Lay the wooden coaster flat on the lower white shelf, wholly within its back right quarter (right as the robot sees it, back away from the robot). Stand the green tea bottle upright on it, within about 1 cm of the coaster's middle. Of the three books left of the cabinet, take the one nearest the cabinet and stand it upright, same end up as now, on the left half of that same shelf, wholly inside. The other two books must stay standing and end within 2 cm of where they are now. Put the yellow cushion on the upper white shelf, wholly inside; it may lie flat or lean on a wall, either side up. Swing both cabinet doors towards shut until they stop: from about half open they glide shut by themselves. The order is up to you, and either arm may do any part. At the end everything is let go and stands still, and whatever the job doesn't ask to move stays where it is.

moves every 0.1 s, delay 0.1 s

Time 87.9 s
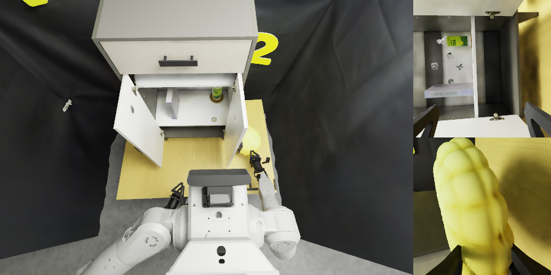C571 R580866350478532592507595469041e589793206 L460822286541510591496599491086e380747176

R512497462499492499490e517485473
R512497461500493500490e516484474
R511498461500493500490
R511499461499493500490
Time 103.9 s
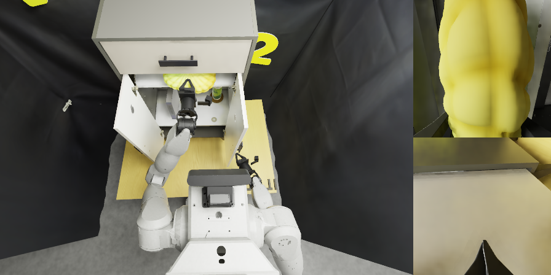C571 R545820336459530586513595473000e591784185 L477697387500510599499599490050e435782291

L500500534500499500490
L500499522
L499500518
L500500518
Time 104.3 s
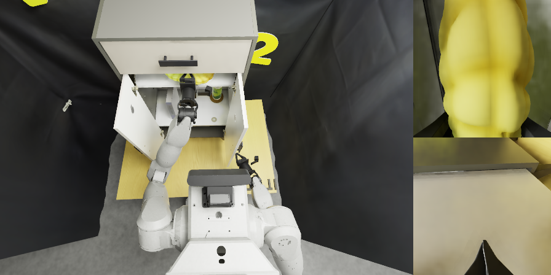C571 R545820336459530586513595473000e591784185 L477698398499511599500599489050e437780295

L499501519
L499501515
L499500512
L499499510
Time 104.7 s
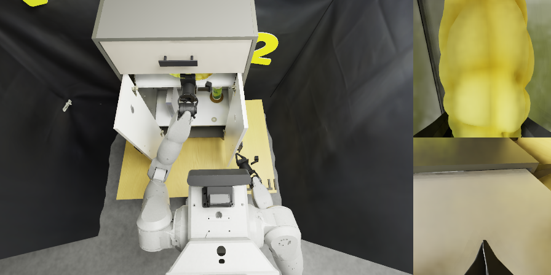C571 R545820336459530586513595473000e591784185 L477699404498511599500599489050e438779297

L499500509
L499500509
L499500507
L499499507
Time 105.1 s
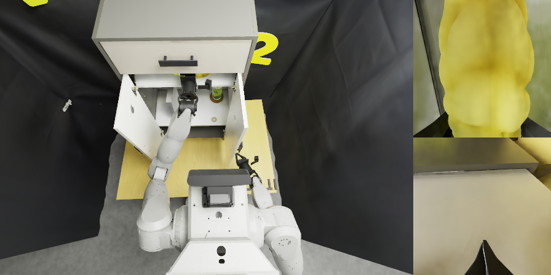C571 R545820336459530586513595473000e591784185 L476700408498511599499599489050e438779298

L499500506
L499499504
L499499502
L500499502
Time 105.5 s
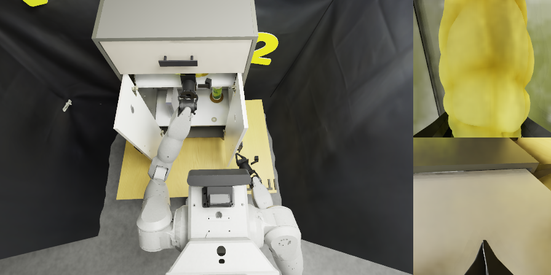C571 R545820336459530586513595473000e591784185 L476700409498511599500599489050e438778298

L500498502
L499498501
hold
hold
hold
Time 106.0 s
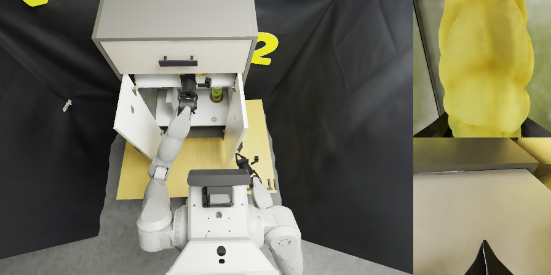C571 R545820336459530586513595473000e591784185 L476699409498510599500599490050e439778298

hold
L501500500500500500514
L501500500500500500511
L500500500500500500508
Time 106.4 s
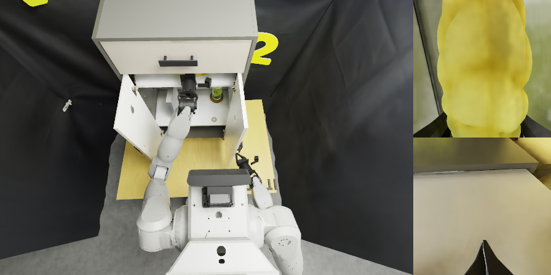C571 R545820336459530586513595473000e591784185 L476699409498510599500599490056e439778298

hold
hold
hold
L500500497
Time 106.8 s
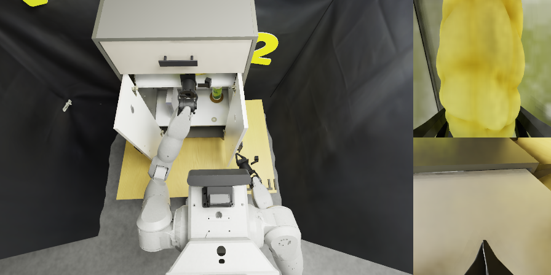C571 R545820336459530586513595473000e591784185 L476699409498510599500599490060e439778298

L500500494
L500500487
L500500481
L499500475
L499503472
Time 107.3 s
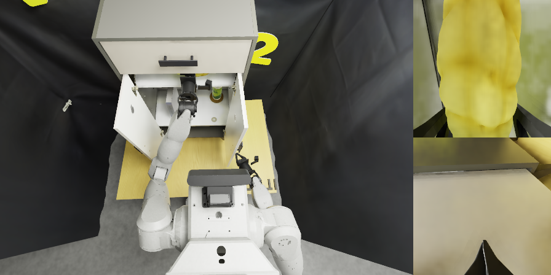C571 R545820336459530586513595473000e591784185 L477697404499510600500600490060e438779297

L498503469
L499502467
L499502468
L498502472
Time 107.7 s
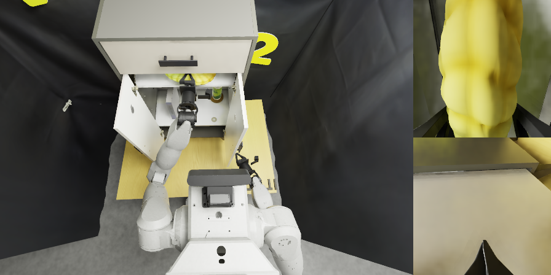C571 R545820336459530586513595473000e591784185 L477697392499510600500600490060e436782293

L498503479
L499503483
L499503485
L499503486
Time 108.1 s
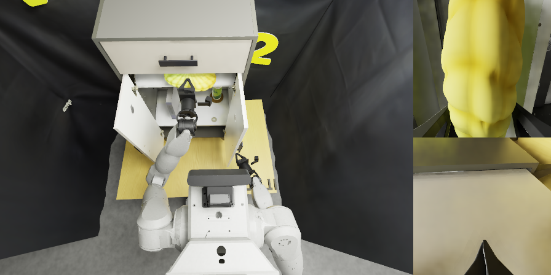C571 R545820336459530586513595473000e591784185 L477697384499509600500600491060e435783290

L499503489
L499503491
L499503493
L499503493
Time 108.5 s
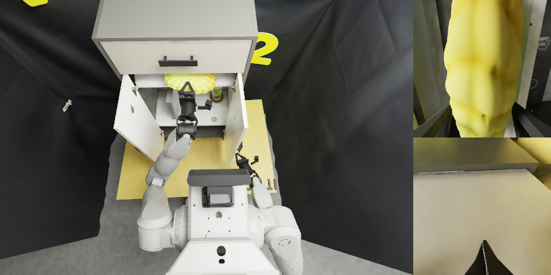C571 R545820336459530586513595473000e591784185 L477697380499509600500600491060e434784288

L499503492
L499503492
L499503496
L499503499
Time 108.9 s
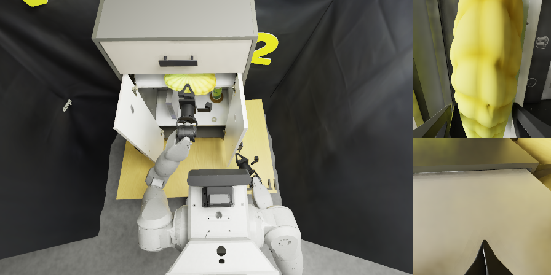C571 R545820336459530586513595473000e591784185 L477697377499509600500600491060e434785287

L500503499
L500503499
L499503500
L499502500
hold
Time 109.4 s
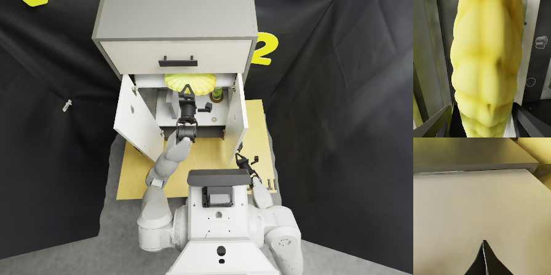C571 R545820336459530586513595473000e591784185 L477697377499509600500600491060e434785287

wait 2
L500500502
L500500505
L500501512
L500502518
L500504519
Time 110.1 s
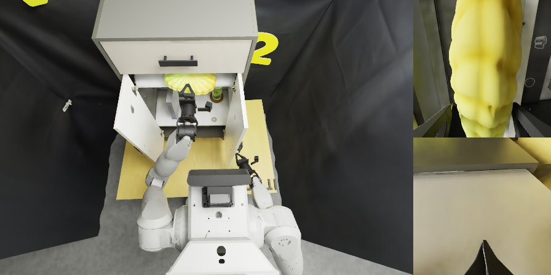C571 R545820336459530586513595473000e591784185 L477699379499510599499599490060e434785287

L500505517
L502508513500499500507
L502511510500499500507
L502511503500500499507
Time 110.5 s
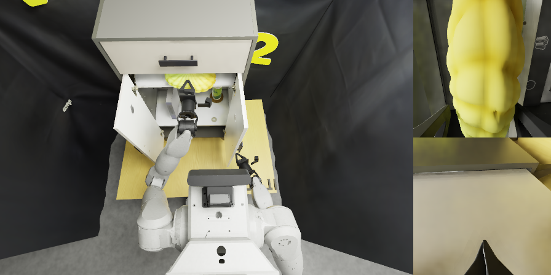C571 R545820336459530586513595473000e591784185 L477701385498510599499599490065e434785287

L502511497
L502507488
L502502480
L501500480
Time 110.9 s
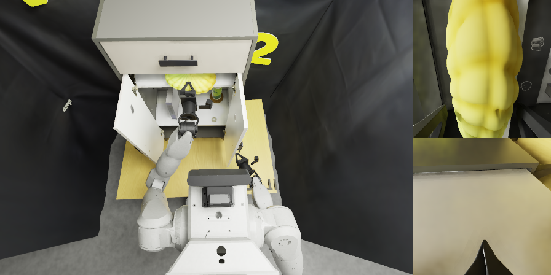C571 R545820336459530586513595473000e591784185 L477704383498510599500599490069e434787284

L500501485
L499502493500500501460
L500501499500500501460
L500501501500500500460
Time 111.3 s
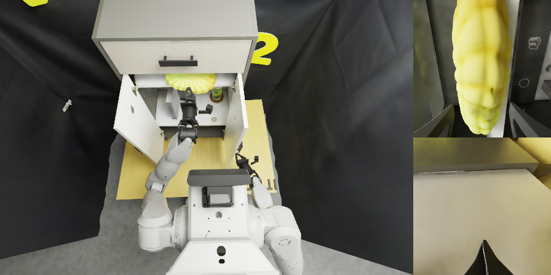C571 R545820336459530586513595473000e591784185 L477704378498510600500600490034e433788281

L501500500500500500466
L501500500500500500482
hold
hold
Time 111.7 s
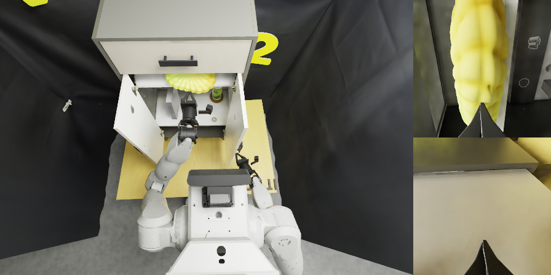C571 R545820336459530586513595473000e591784185 L477704378498510600500600490000e433788281

hold
L500500503
L500500507
L500500514
L500500520
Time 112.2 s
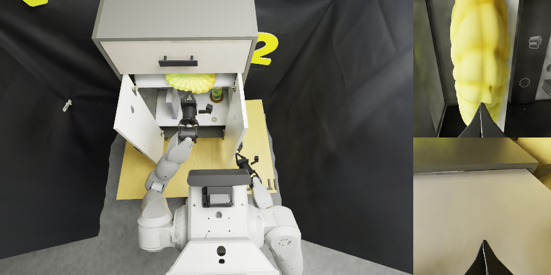C571 R545820336459530586513595473000e591784185 L477704379498509600500600491000e433788282

L501500525
L500499526
L501499525
L500499524
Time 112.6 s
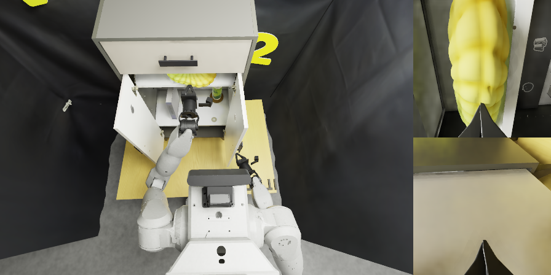C571 R545820336459530586513595473000e591784185 L477704388497509600500600491000e435786285

L501499522
L501499519
L501499510
L500499501
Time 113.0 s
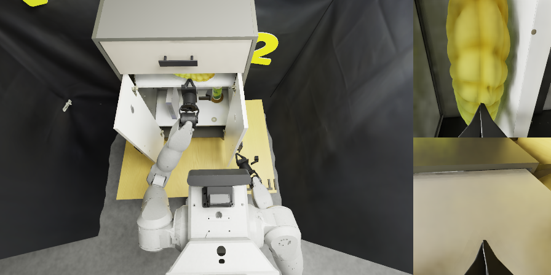C571 R545820336459530586513595473000e591784185 L477704396497510599500600490000e436784289

L500498485
L500497471
L500495465
L500500469
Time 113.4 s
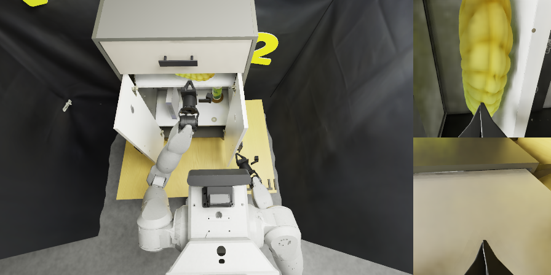C571 R545820336459530586513595473000e591784185 L477702389498509600500600491000e436785288

L499500477
L499500482
L500499484
L500500486
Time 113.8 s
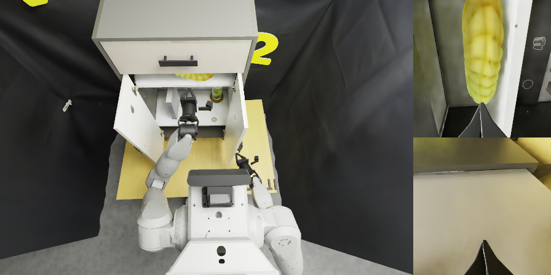C571 R545820336459530586513595473000e591784185 L477702380498509600500600491000e434786284

L500500489
L500501491
L500501492
L500501493
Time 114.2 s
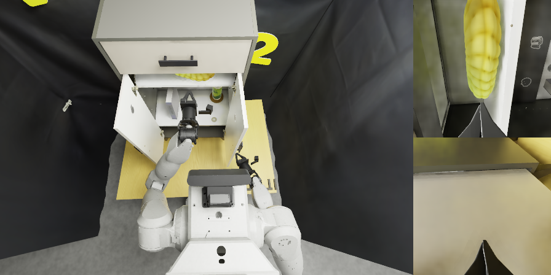C571 R545820336459530586513595473000e591784185 L478701376498509600500600491000e434787283

L499501493
L500500492
L500500494
L500501497
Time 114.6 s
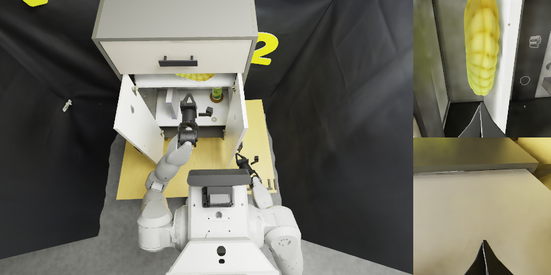C571 R545820336459530586513595473000e591784185 L478701374498509600500600491000e434788282

hold
hold
hold
hold
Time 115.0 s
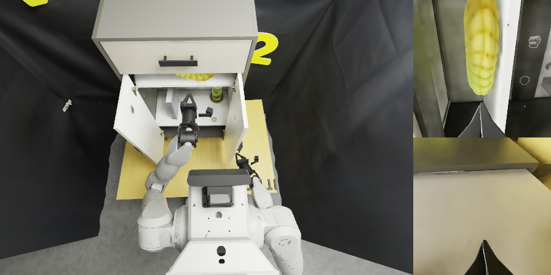C571 R545820336459530586513595473000e591784185 L478701373498509600500600491000e434788282

L502501504
L504502508
L510503518
L514504526
L518503530
L518501531
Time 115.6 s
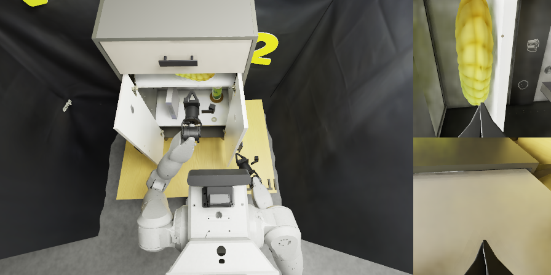C571 R545820336459530586513595473000e591784185 L481704380498510599499599490000e436787284

L514500529
L510500527
L505498524
L503498522
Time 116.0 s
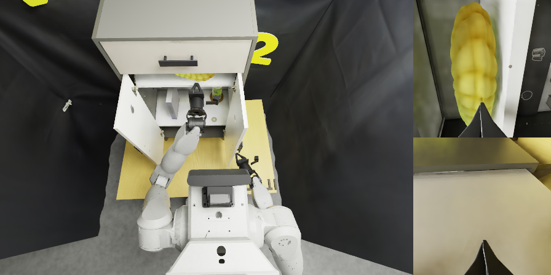C571 R545820336459530586513595473000e591784185 L485705391497510599500599490000e440785288

L502498520
L500497519
L498497505
L495496490
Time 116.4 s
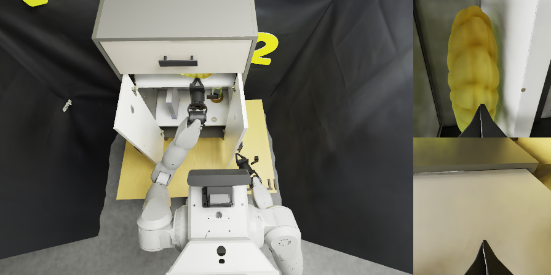C571 R545820336459530586513595473000e591784185 L486706398497510599500599490000e441784291

L493495476
L491495468
L490499467
L491499471
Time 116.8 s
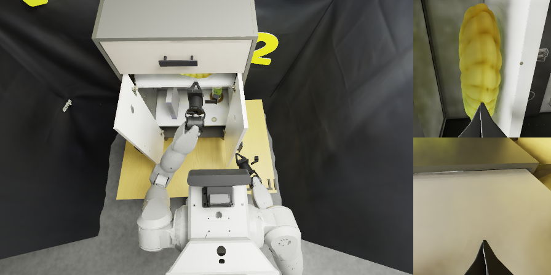C571 R545820336459530586513595473000e591784185 L484703389498510600501600490000e439785289

L493499479
L494499483
L495499485
L495498486
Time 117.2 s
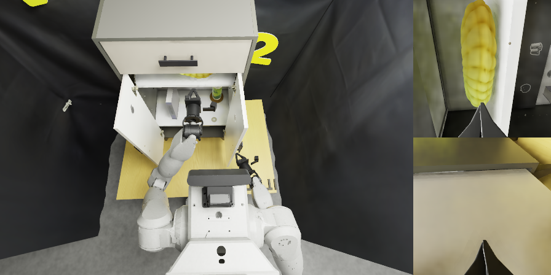C571 R545820336459530586513595473000e591784185 L482703380498510600500600490000e436787285

L496499489
L496499492
L497500494
L497499494
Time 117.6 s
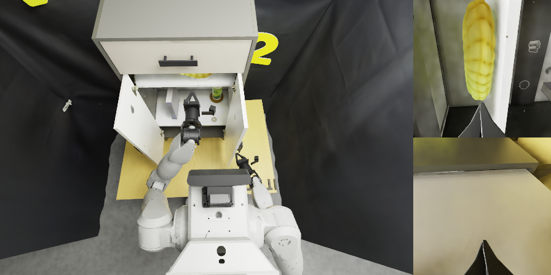C571 R545820336459530586513595473000e591784185 L481702376498510600500600490000e435787283

L497499493
L497499493
L498500496
hold
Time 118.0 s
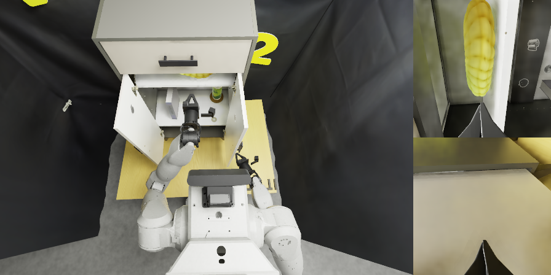C571 R545820336459530586513595473000e591784185 L480702373498509600500600491000e435788282

hold
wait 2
L497503497499501499500
L494505494499501497500
L489513487498501494500
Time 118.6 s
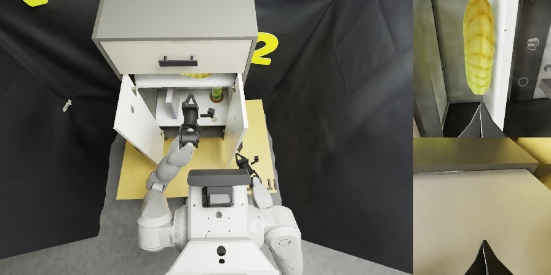C571 R545820336459530586513595473000e591784185 L479702372498510599501600490000e434789280

L485519483497501492500
L482524479496501490500
L482525478496502490500
L482525478495502490500
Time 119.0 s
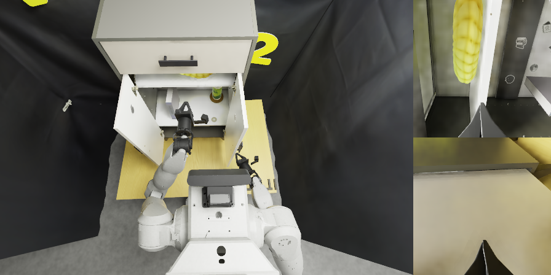C571 R545820336459530586513595473000e591784185 L473709366501513599513598487000e432793269

L482525478495501490500
L482525478496501490500
L484527478496501490500
L485530479495500489500e512510443
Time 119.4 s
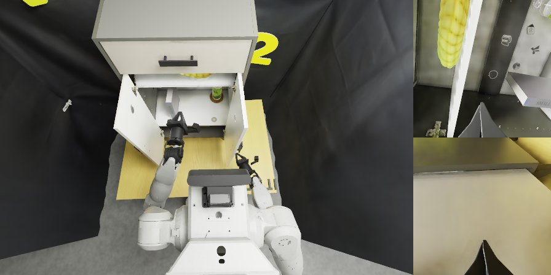C571 R545820336459530586513595473000e591784185 L465717357505517598526595482000e431797251

L486530479495500489500e516507442
L488531480495500488500
L489533480496500489500
L489535481496500489500
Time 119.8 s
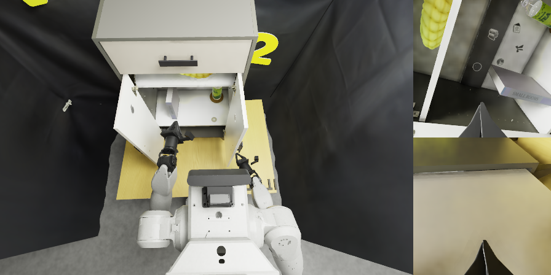C571 R545820336459530586513595473000e591784185 L458729349508521597541588477000e437800227

L490536481496500488500e522494437
L489537480495499487500e524491438
L489537480495499488500e525488440
L488537480495499488500e525486443
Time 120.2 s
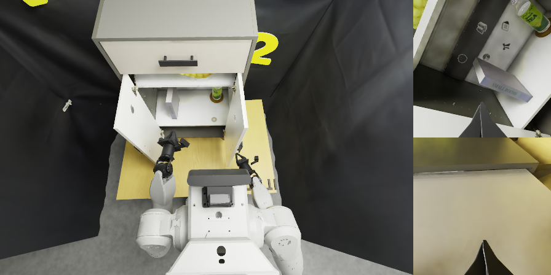C571 R545820336459530586513595473000e591784185 L455740343511523597552581475000e444798209

L488537480496499488500
L489535481496498489500
L490536482495498489500
L490534483495499489500e506482463
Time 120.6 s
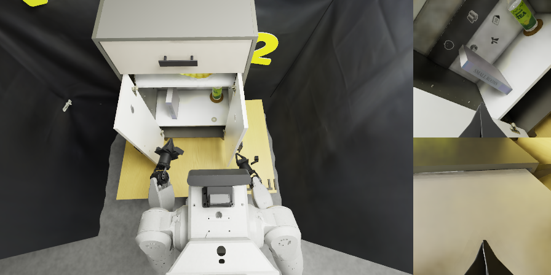C571 R545820336459530586513595473000e591784185 L450752336514525596565571472000e452792189

L489533483496499489500e500481465
L488535482495499490500
L488535482495498490500
L489533483496498489500e504482473
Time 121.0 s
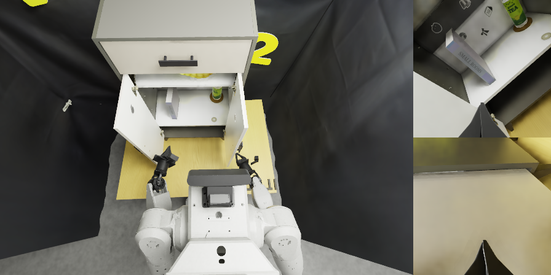C571 R545820336459530586513595473000e591784185 L446765329517528595575559469000e455785176

L489533483496498489500e498482475
L488534482495499491500
L488533483495498491500
L489532483495498490500
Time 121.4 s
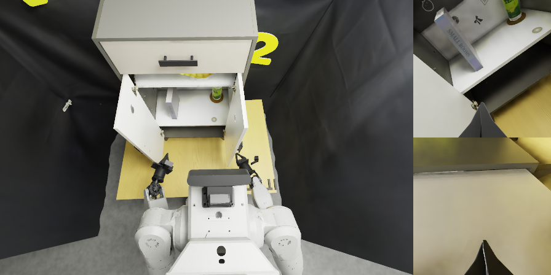C571 R545820336459530586513595473000e591784185 L442777323519530593583546468000e456778167

L489532483496498489500e499486484
L486532484496498490500e493487485
L484532484496498492500
L480527488497499493500
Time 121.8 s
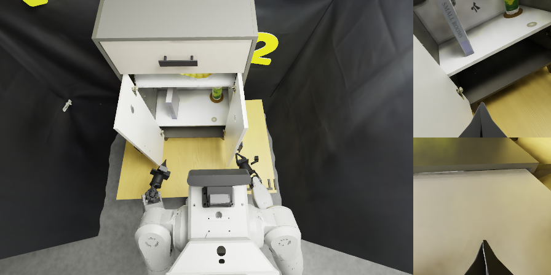C571 R545820336459530586513595473000e591784185 L437789316521532592590532469000e457774162

L480524490497500492500
L474522493498500493500
L472520495499500493500
L469518497500500494500
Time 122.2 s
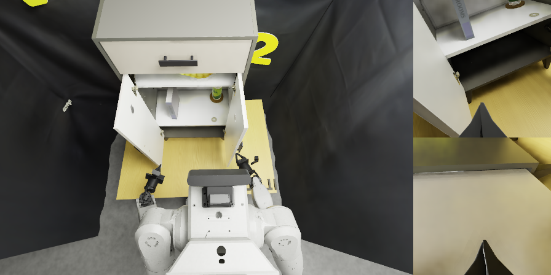C571 R545820336459530586513595473000e591784185 L428798312524533591592521468000e455773161

L469516499500501494500
L468515501501501495500
L467515501501501495500
L468515500500501494500e491513517
